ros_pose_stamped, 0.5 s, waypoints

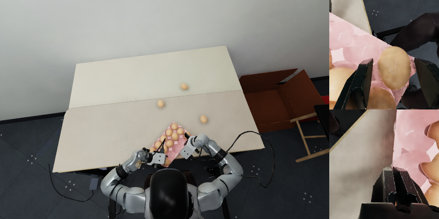R 250 -100 44, 6 34 -94, 65 70 30, 3. L 164 14 55, -13 -74 -66, -98 20 -3, 49. Camera 48 24 1025, 39 -2 -92, -4 -100 0
right_pose: {position: {x: 0.2501, y: -0.1003, z: 0.0438}, orientation: {x: -0.346, y: -0.922, z: -0.174, w: 0.032}}
right_gripper: {position: 0.0030}
left_pose: {position: {x: 0.1640, y: 0.0145, z: 0.0551}, orientation: {x: 0.570, y: -0.709, z: 0.274, w: 0.311}}
left_gripper: {position: 0.0495}

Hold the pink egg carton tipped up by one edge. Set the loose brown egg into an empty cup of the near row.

right_pose: {position: {x: 0.2462, y: -0.1048, z: 0.0224}, orientation: {x: -0.329, y: -0.905, z: -0.269, w: -0.009}}
right_gripper: {position: 0.0000}
left_pose: {position: {x: 0.1704, y: 0.0480, z: 0.1037}, orientation: {x: 0.570, y: -0.709, z: 0.273, w: 0.314}}
left_gripper: {position: 0.0501}
